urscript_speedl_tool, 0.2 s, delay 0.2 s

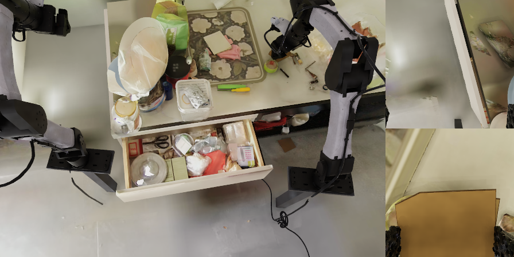R 355 845 706, -13 98 14, 81 3 58, 74. L -380 593 574, 3 87 50, 100 2 -9, 94. Camera 1340, 2 91 41, 100 -2 0

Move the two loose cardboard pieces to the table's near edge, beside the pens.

speedl(in_tool([-0.025, -0.021, -0.009, -0.03, 0.00, -0.01]), a=5) # right
rq_move(72) # right
speedl(in_tool([0.000, 0.000, 0.000, 0.00, 0.00, 0.00]), a=5) # left
rq_move(0) # left
